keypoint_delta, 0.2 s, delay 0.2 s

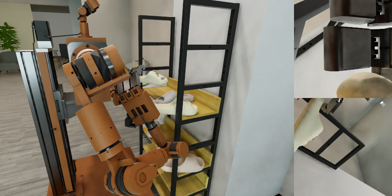R -46 259 772, 23 8 97, -35 94 0, 96, tips -132 -38 142, -201 -146 123, -179 -177 120, -152 -202 108. L -57 266 1127, 81 0 59, -12 -98 16, 0, tips -138 71 116, -139 109 117, -64 80 87, -42 104 76. Camera 1230, 0 34 94, 100 0 0

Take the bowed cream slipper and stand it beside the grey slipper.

R500500500498504500501496500t500500500i500500500m500500500 L471494497537507434533507433t499500500i500500500m499501500r500501500
